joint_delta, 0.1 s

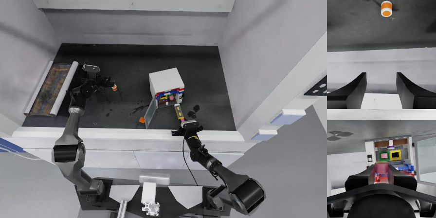R joints 37 79 -31 39 -26 -22, 344 -122 93, 89 30 -34, -28 95 10, 22. L joints 7 101 -92 -22 32 26, 522 309 202, 84 -11 -53, 12 99 0, 46. Camera -86 -37 940, 51 2 -86, 6 -100 1

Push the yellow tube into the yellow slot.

R556584438571473414478 L500500500500500500501
